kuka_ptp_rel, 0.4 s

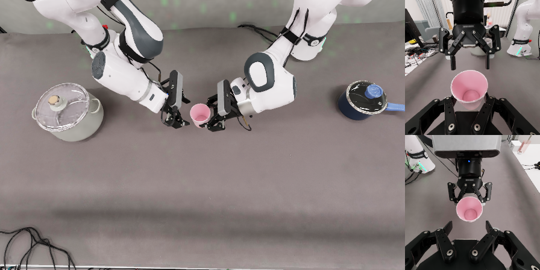R joints 19 13 22 -122 44 150 -85, 454 -51 226, 0 57 -82, 100 0 0, 89. L joints -22 24 -20 -117 -88 148 128, 454 -4 187, 0 -82 -57, -100 0 0, 69. Camera 802 32 935, -35 -4 -94, 0 100 -4

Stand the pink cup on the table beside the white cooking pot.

R: PTP_REL {A1 0.74, A2 1.07, A3 -0.03, A4 1.04, A5 -0.88, A6 0.49, A7 1.19}
L: PTP_REL {A1 -0.22, A2 -0.06, A3 0.25, A4 -0.03, A5 -0.04, A6 -0.08, A7 -0.01}
L: GRIP(29.1)
